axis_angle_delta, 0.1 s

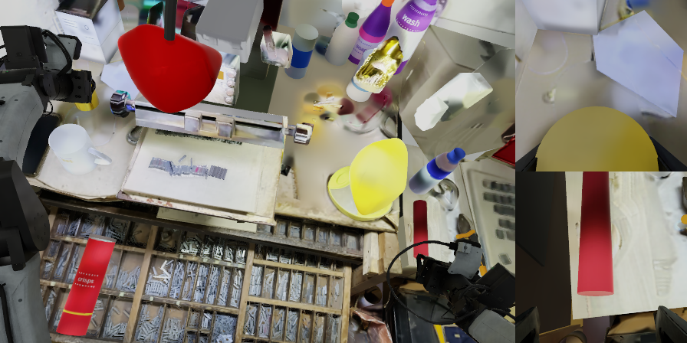R 483 -412 -33, 72 3 -69, 5 -100 1, 75. L 589 515 96, 69 15 -71, 21 -98 1, 57. Camera 143 50 732, 50 2 -87, 26 -96 13

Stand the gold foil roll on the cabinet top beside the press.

right position: -0.2 0.2 -1.0; rotation: 0.27 0.92 -0.27 1.7; gripper: 7.5
left position: 0.4 -0.2 -1.3; rotation: 0.01 -0.72 -0.70 0.1; gripper: 4.6
